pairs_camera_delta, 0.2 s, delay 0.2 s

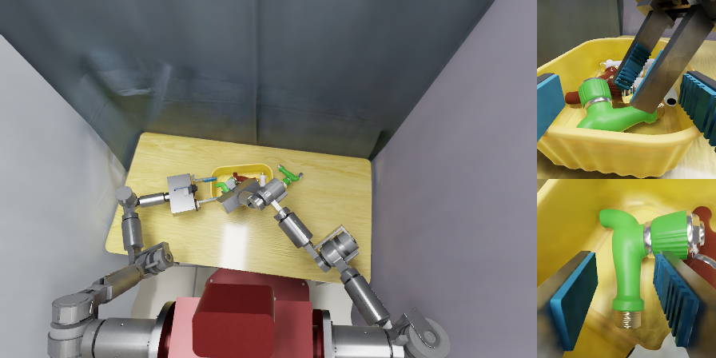R -151 45 1141, -40 -8 91, 80 -53 30, 36. L -201 37 1124, 96 -17 22, 25 89 -38, 74. Camera 1124, 1 -39 -92

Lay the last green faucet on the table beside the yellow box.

R: position x=-1 y=+10 z=+22 rotation rx=+0.1 ry=+0.0 rz=-0.1 grip=+1 | L: position x=-2 y=+4 z=+4 rotation rx=+0.1 ry=-1.8 rz=+1.1
